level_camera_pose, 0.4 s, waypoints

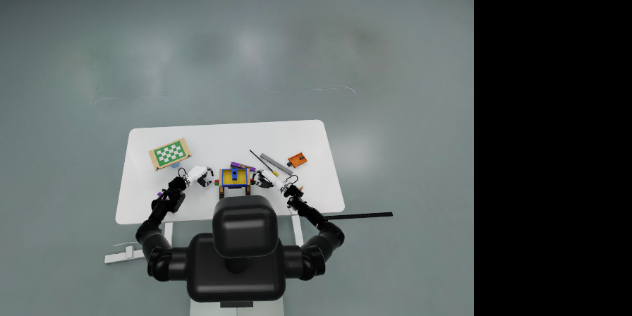R 73 1226 518, -100 -1 -4, -4 -2 100, 6, tips -44 128 181, -48 159 201, -49 123 148, -68 130 138, -88 137 128. L -141 1292 555, 78 62 -10, 22 -13 97, 27, tips 36 112 189, 39 176 200, 43 125 148, 65 130 140, 85 134 133. Camera 1309, 0 88 47, 100 0 0
R518806380400499496496498600006t500500500i500500500m500500500r500500500l500500500 L465823389578562490522487597027t500500500i500500500m500500500r500500500l500500500

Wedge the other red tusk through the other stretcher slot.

R518807380400500497497500600030t500497502i501509502 L465823389578561490522488597033t500501500i500499500
